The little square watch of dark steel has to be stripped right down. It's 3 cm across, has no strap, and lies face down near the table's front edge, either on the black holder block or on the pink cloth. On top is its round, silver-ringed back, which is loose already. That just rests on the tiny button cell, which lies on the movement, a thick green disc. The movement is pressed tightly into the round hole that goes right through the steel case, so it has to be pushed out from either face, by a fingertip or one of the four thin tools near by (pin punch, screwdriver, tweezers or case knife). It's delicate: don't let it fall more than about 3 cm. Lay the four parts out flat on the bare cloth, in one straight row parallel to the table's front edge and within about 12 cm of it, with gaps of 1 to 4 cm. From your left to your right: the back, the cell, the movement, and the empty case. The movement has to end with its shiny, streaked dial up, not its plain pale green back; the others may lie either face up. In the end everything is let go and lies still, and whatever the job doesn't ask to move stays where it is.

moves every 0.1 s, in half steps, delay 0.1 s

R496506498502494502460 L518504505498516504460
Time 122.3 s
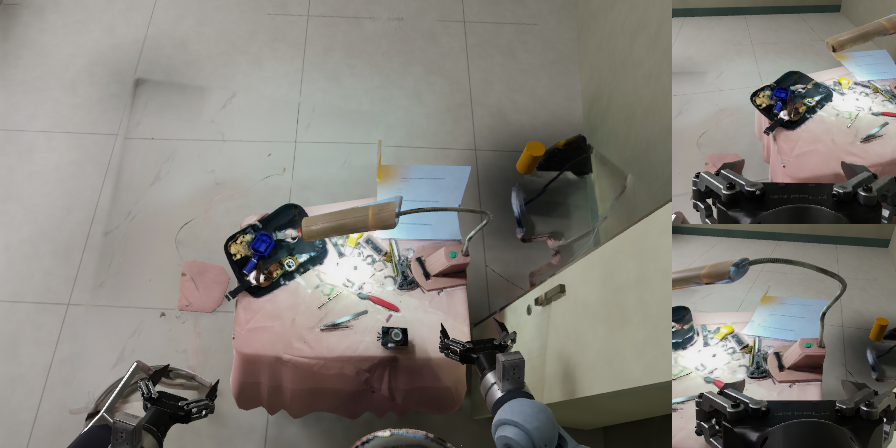C562 R570775340490559580599500513104e639730212 L436775313524559577596498472104e441736171

R492512496506488502460 L534508508496530508460
R494522494506488500460e528454505 L551514516494534510460e399482529
R492528492504490502474e524462507 L563518519494532510460e402484539
R494524492502492502486 L555516513496524506468
R492526492502492500494 L553516514496520506481
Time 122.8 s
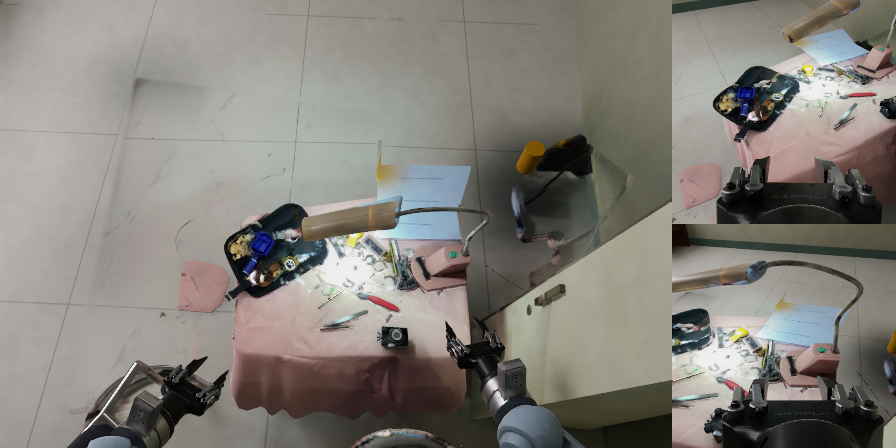C562 R566778339480554581597502523051e643724212 L449778317538564567585503448037e423734178

R488526493504492500500 L561518517496524506493
R488530491504492502500 L569514519496526506500e425496562
R486534491502490502500 L567518519496524506500e423494570
R483538489502490500500 L569518517496526508500
R486534491504492500500 L565518517496524506500
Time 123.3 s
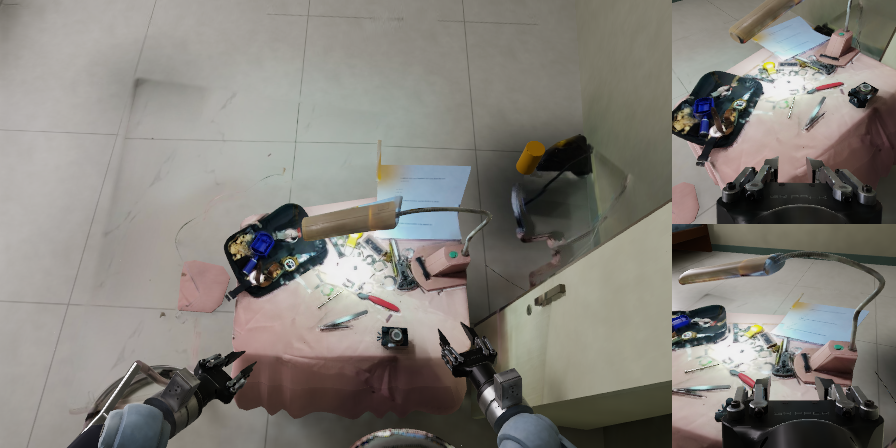C562 R562784337473551582595501531050e643723212 L465782321547569555572506431031e406733194

R482534493504492502500 L565516519496524506500
R482536493504492502500 L567518521496526508500e417470616
R484534493504492502500 L565516521496526508500e402442633
R484534493504492502500 L561520515494526510500
R482536493504492502500 L565520517496526508500
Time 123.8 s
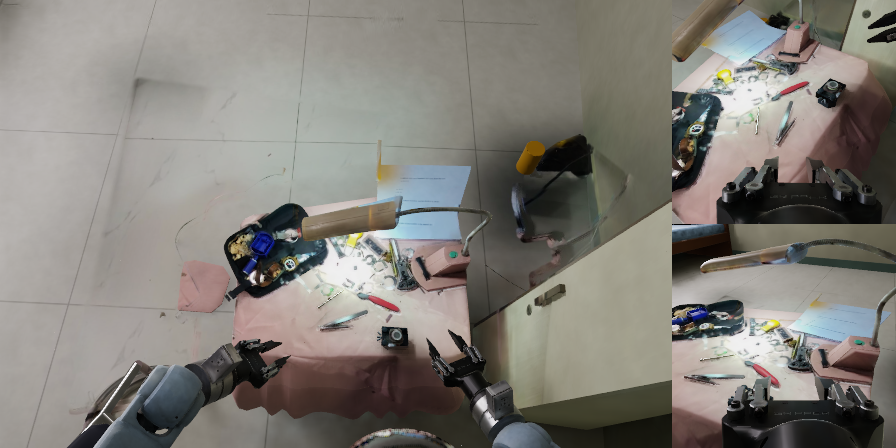C562 R557792335465546581592502539050e641726211 L482786326554574541554507416031e390728222

R482536491504492502500 L559520519498526510500
R484534493504490502500 L561518521496524508500e483464639
R484534493504490502500 L559516525496524510500
R486532495504492502500 L557516525498524510500
R486530493504492502500 L559516527498526508500
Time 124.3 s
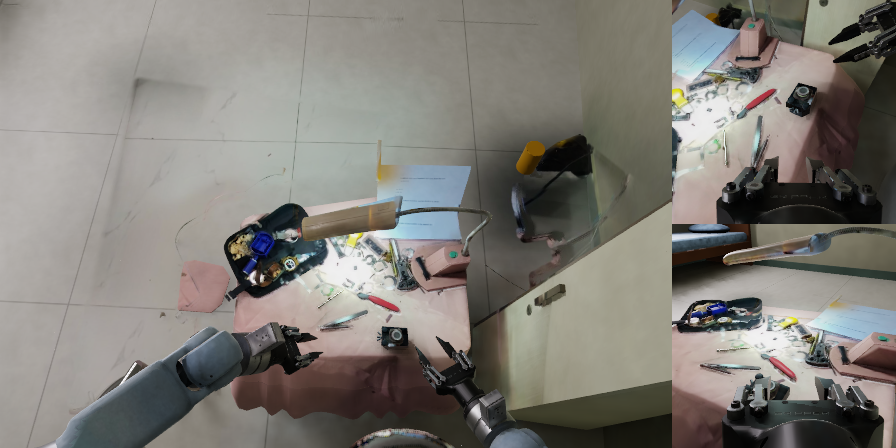C562 R551800333457542580588502547050e639730211 L498790330556579527534508406031e386720255

R488526495504492502500 L565516525496526508500
R490526494504492502500 L559516527498524508500e539482612
R492522496504492500500 L557516525498524508500
R492520496504490500500 L561516525498524508500
R492516498504490502500 L563516525496524508500e560492591
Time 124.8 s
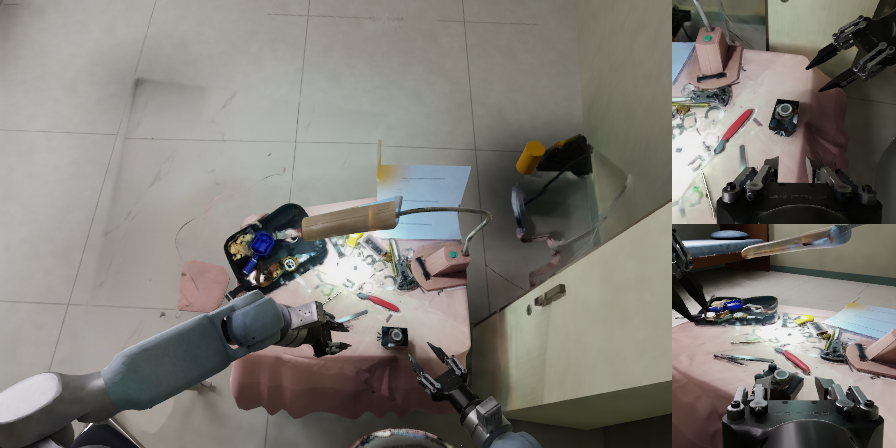C562 R548805332450538578584501554050e637732212 L516794334556582511511506401031e397717282

R496514500504492502500 L561518527496524508500e566484591
R496512500506492502500 L559518529498524508500
R496510498506492502500 L557518527498522508500
R500508498 L555522525498522508500
R502504500 L549526522498520508500
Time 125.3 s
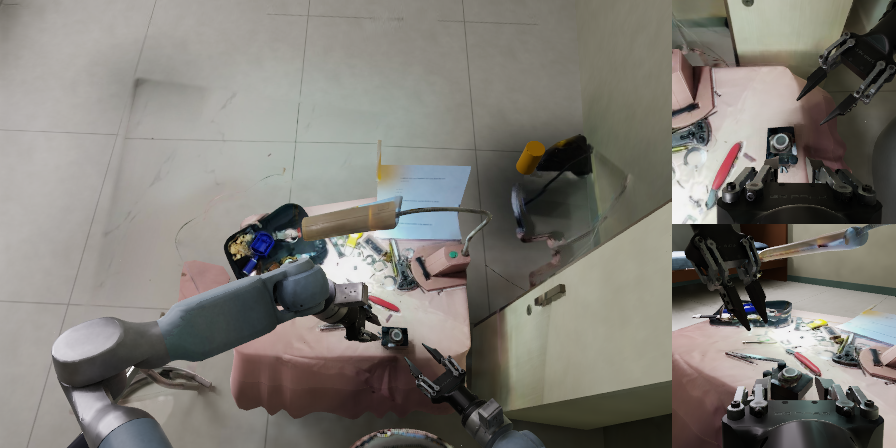C562 R547807331444534575580500559050e637734213 L532799339551586496488503401031e413716301

L539526520498516508500e565476553
L529522517498514506500e554474543
L513512513500508504500
L504516510
L502520504500502500500
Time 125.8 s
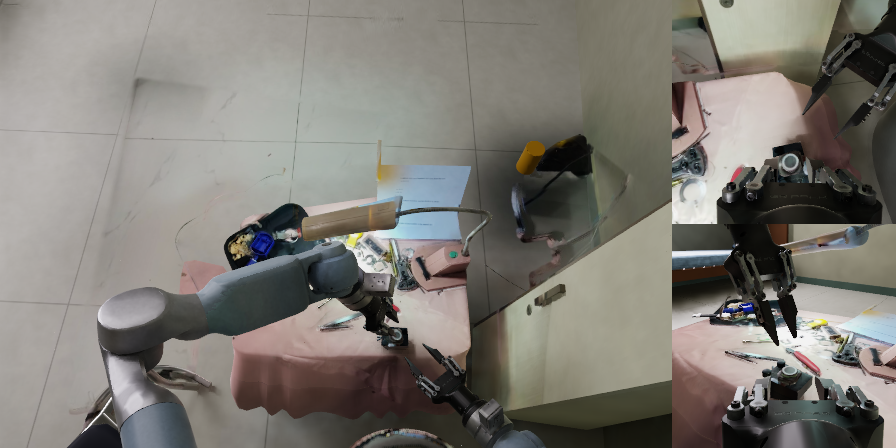C562 R547807331444534575580500560050e637734214 L538803342547588491478501402031e425713310

L504522500
L502520500e512490509
L502516500498502502500e513486511
L500514504
L502512504
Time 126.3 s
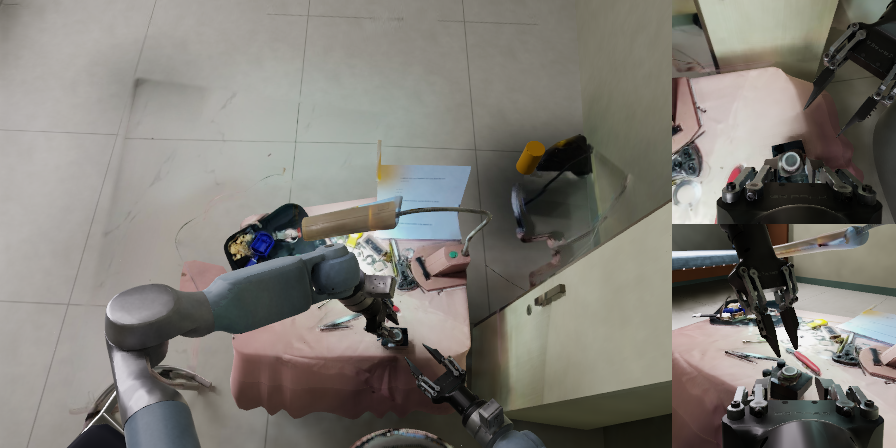C562 R547807331444534575580500560050e637734214 L539807342546588489477500403031e428712312

L502514502
L502512500
L502506500e504488508
Le504486508
hold
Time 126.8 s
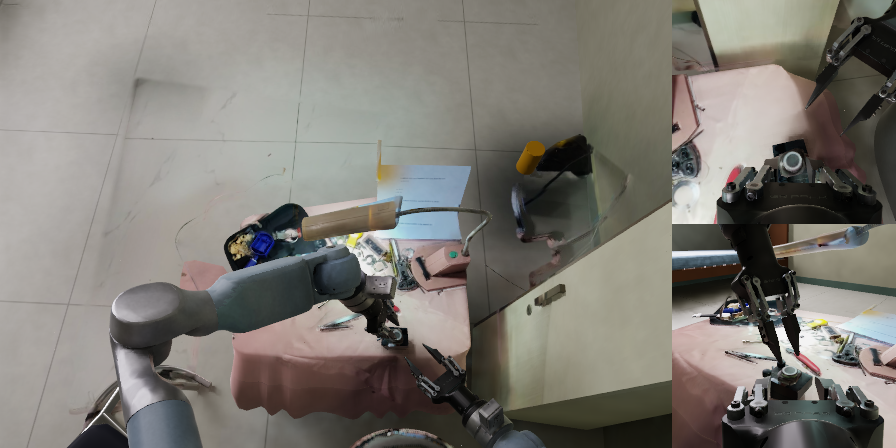C562 R547807331444534575580500560050e637734214 L539809342546588489477500403031e429712312

hold
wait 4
L504504496
L508508492
L506514490
L502520494
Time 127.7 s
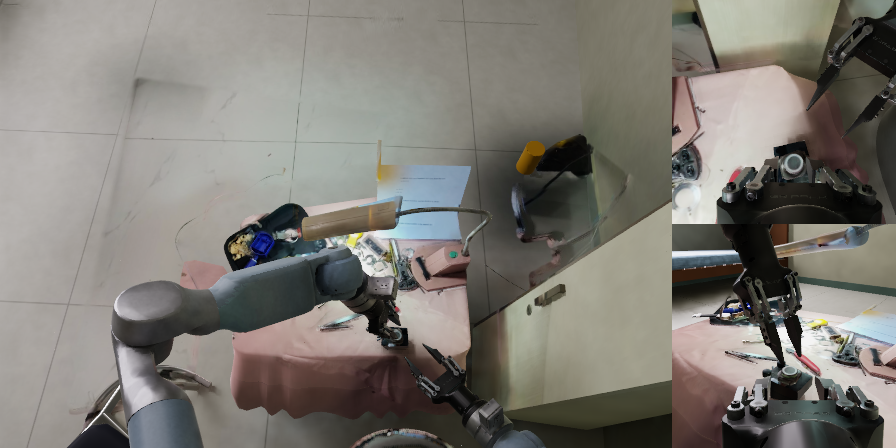C562 R547807331444534575580500560050e637734214 L540810341546588489477500403031e430712313

L498522498e508496506
L498520500e508494506
L496512500
L498506500
L500502500500502500484
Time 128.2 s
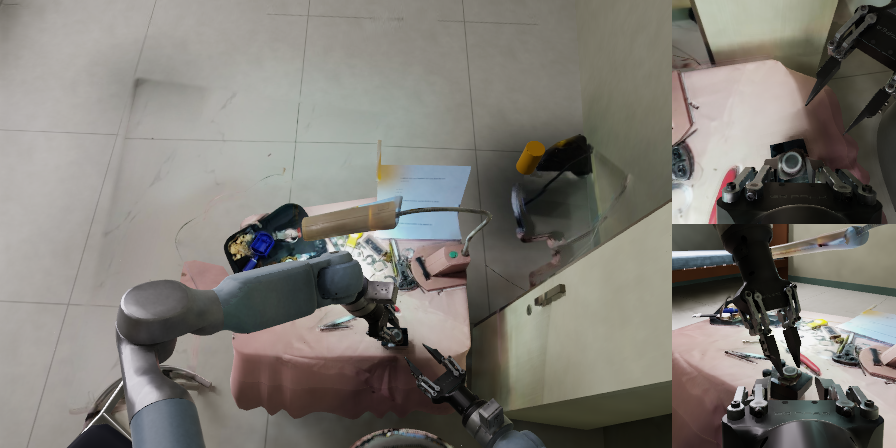C562 R547807331444534575580500560050e637734214 L540814341546588489477500403031e431712313

L500502500500502500484
L500502500500500500489
L498500500500500500493
L498500498500500500493
L498500498500500500493
L498494498
L498486500
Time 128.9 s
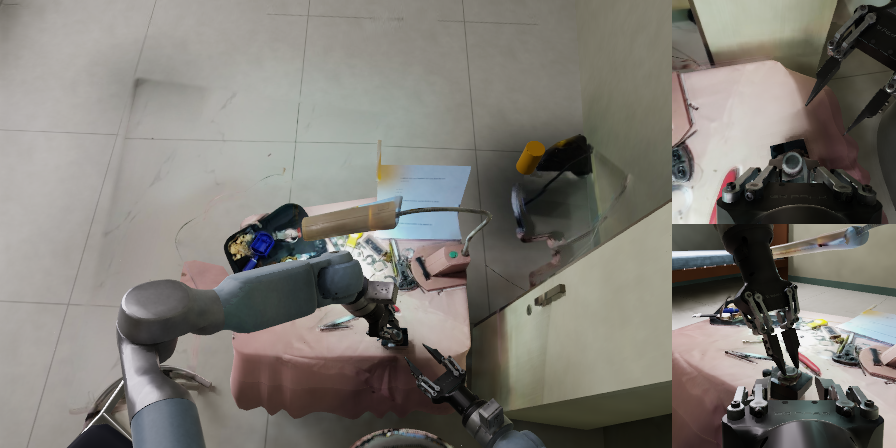C562 R547807331444534575580500560050e637734214 L540814341546588489476500403022e431711314

L498468500
L500454500e490464508
L502466500e494472506
L496490500
L494502496
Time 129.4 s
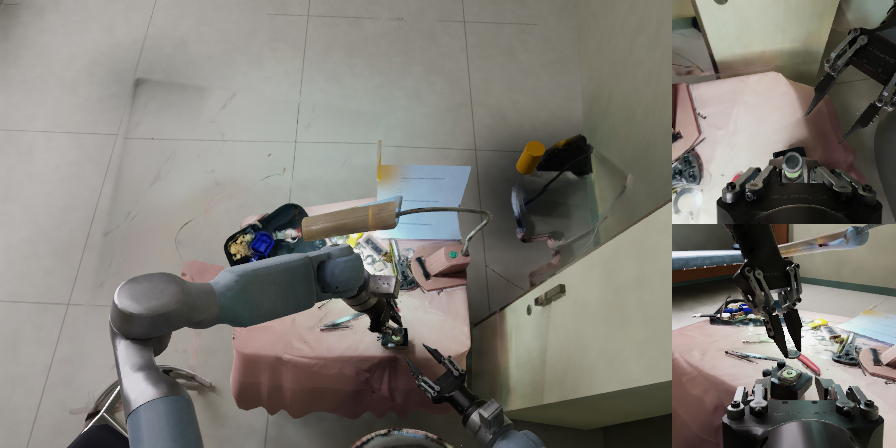C562 R547807331444534575580500560050e637734214 L541807341547588489476500403022e430707314

L496502498
L498502498
L498502498
L496502498
L496502498
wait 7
L480500499
L462500498
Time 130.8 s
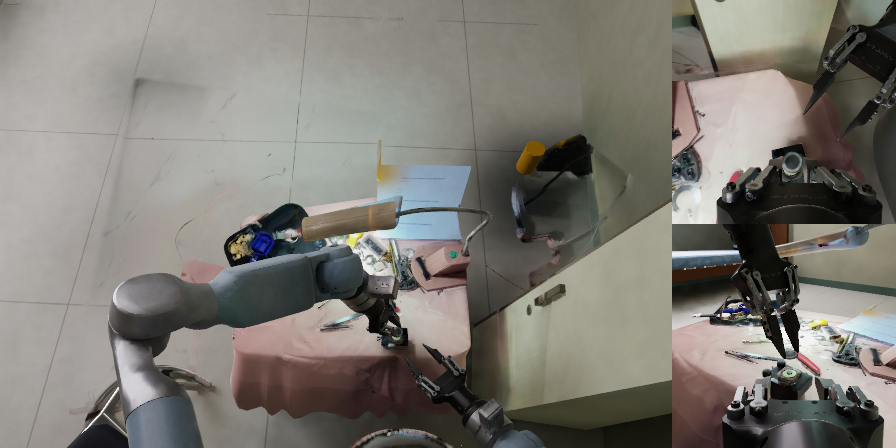C562 R547807331444534575580500560050e637734214 L539807341546588489476500403022e428706313

L442500501
L434498499
L438498501
L440496499
L436496499
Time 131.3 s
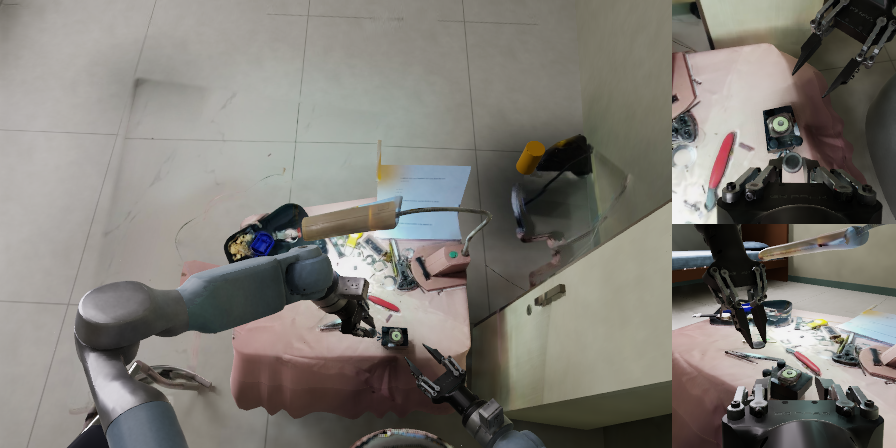C562 R547807331444534575580500560050e637734214 L523808340546588488476500403022e417704309

L428498499
L458498500
L458498500
L446496499
L424498502
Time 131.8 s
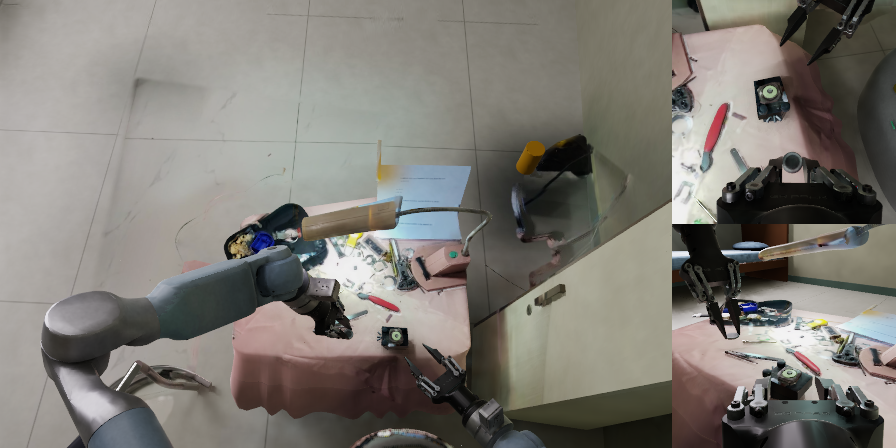C562 R547807331444534575580500560050e637734214 L508808340546588488476500403022e408701303

L456498502
L458498502
L444496501
L424498502e460500458
L456498502e475506471
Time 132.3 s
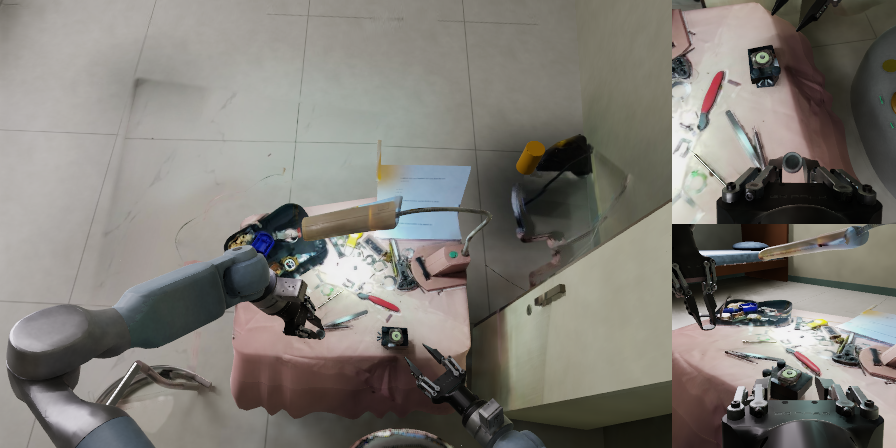C562 R547807331444534575580500560050e637734214 L492808340546588488476500403022e400698296

L464508502
L450516502
L430522503
L456544502
L482564503
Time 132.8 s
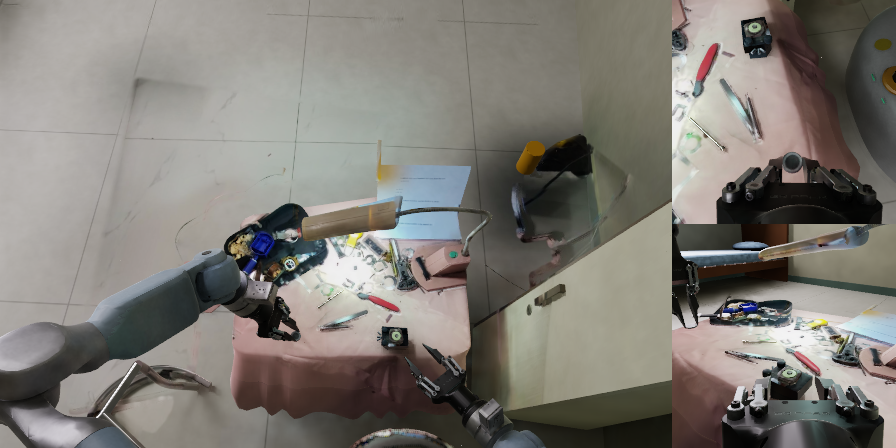C562 R547807331444534575580500560050e637734214 L481812340546588489476500403022e396700290

L496558500e512538503
L496546502e510534500
L502538506
L502524504
L502510504
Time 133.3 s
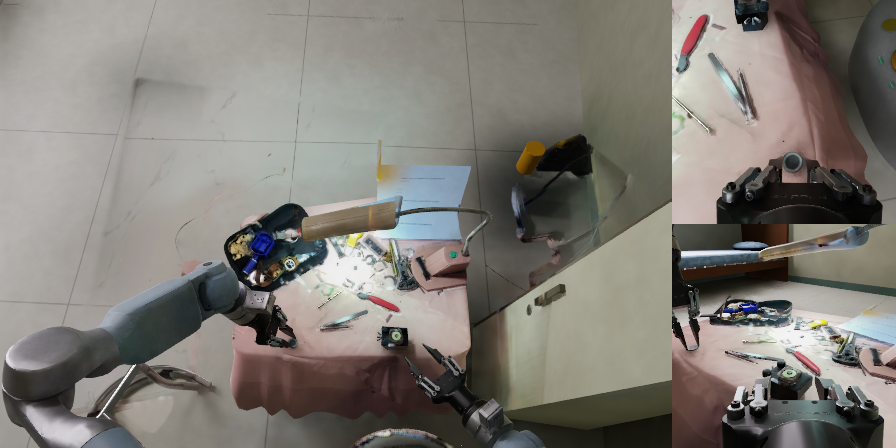C562 R547807331444534575580500560050e637734214 L480824339546588488476500403022e398706291

L502502506502500500514
L502502504502500500508
L502500502500500500505
hold
hold
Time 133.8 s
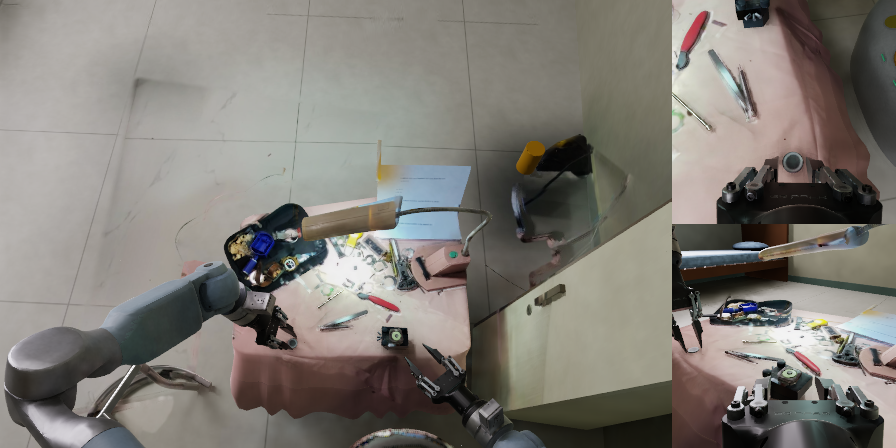C562 R547807331444534575580500560050e637734214 L480824340546588489476500403030e398706290

L502500504
L502484504
L502468502
L506438504502500500485
L512418503502500498485
L542434506502500498490
L564462505e513512513
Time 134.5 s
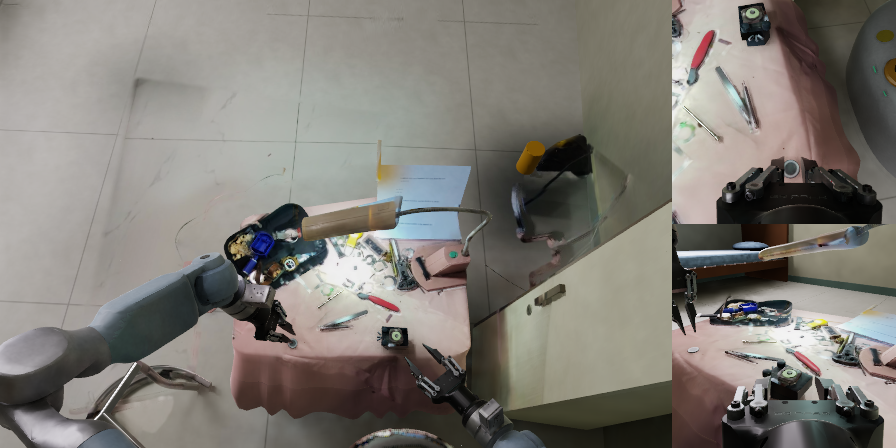C562 R547807331444534575580500560050e637734214 L482812340545589489477500403016e396703290

L574476501e521522519
L574486501
L576494500
L580496500
L578496502
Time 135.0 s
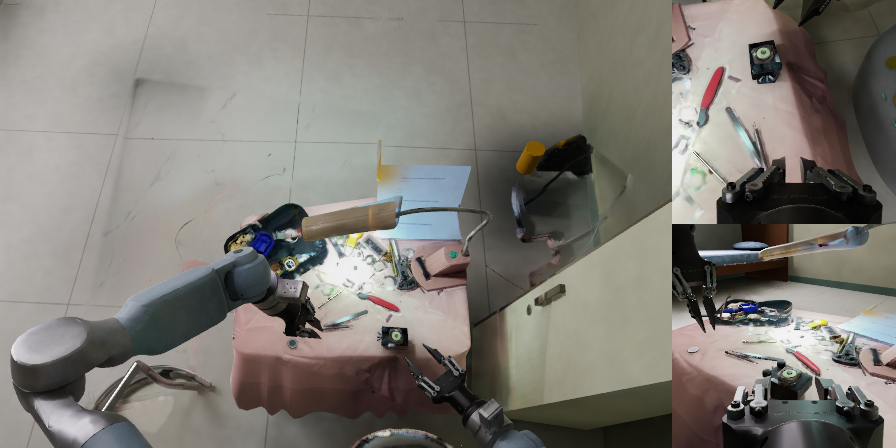C562 R547807331444534575580500560050e637734214 L500809340545588489476500403016e403706296

L576496502
L574498505e541530524
L574498505e543530524
L576500504
L576498504
